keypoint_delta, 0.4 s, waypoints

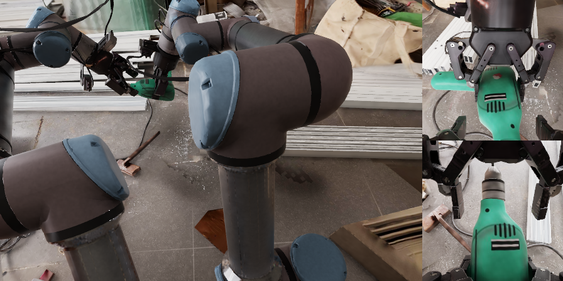R -190 627 694, -40 91 -7, -16 0 99, 67. L -245 597 684, 61 78 10, 17 0 -99, 88. Camera 819, 0 79 61, 100 0 0

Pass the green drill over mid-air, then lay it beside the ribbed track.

R500500500494500540507500460 L518520502500500500500499500
